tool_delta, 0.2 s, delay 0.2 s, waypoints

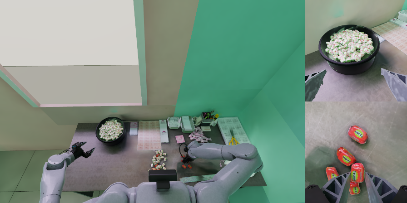R 291 1182 350, -1 100 0, 84 1 54, 18. L -457 1018 405, 40 58 71, 87 2 -49, 83. Camera 1220, 0 77 63, 100 -1 0

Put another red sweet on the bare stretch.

R498515521499499499482
